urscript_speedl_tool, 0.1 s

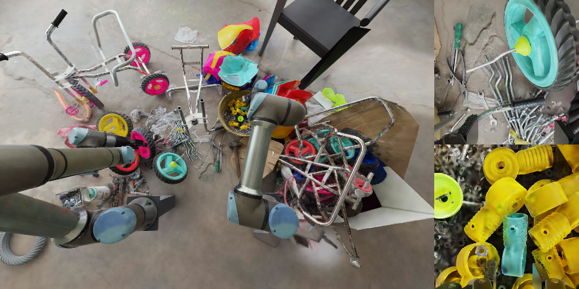R 272 1186 615, -8 100 5, -20 -6 98, 35. L -436 888 199, 43 90 6, -89 43 -13, 70. Camera 1290, 1 97 23, 100 -1 0

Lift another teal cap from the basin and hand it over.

speedl(in_tool([0.003, -0.006, 0.014, 0.00, 0.00, 0.00]), a=5) # right
rq_move(151) # right
speedl(in_tool([0.000, 0.000, 0.000, 0.00, 0.00, 0.00]), a=5) # left
rq_move(51) # left
